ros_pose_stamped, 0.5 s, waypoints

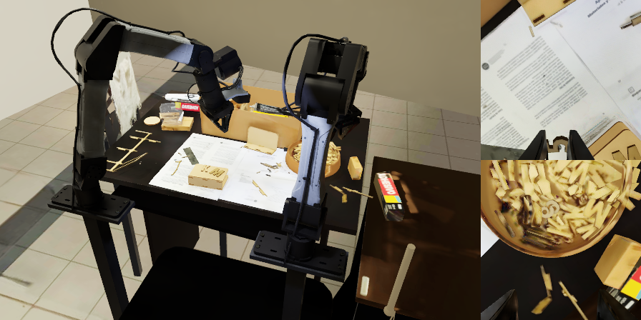R 327 -289 137, 15 7 -99, 72 -69 6, 49. L 315 23 119, 22 -18 -96, -64 -77 0, 15. Camera -636 -347 712, 78 26 -57, 32 -95 0
right_pose: {position: {x: 0.3266, y: -0.2890, z: 0.1372}, orientation: {x: -0.915, y: -0.396, z: -0.082, w: 0.004}}
right_gripper: {position: 0.0489}
left_pose: {position: {x: 0.3154, y: 0.0234, z: 0.1187}, orientation: {x: 0.931, y: -0.336, z: 0.134, w: 0.049}}
left_gripper: {position: 0.0151}

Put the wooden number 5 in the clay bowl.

right_pose: {position: {x: 0.3085, y: -0.3103, z: 0.2028}, orientation: {x: -0.955, y: -0.259, z: -0.148, w: -0.002}}
right_gripper: {position: 0.0680}
left_pose: {position: {x: 0.3207, y: -0.0143, z: 0.1170}, orientation: {x: 0.930, y: -0.338, z: 0.134, w: 0.049}}
left_gripper: {position: 0.0108}
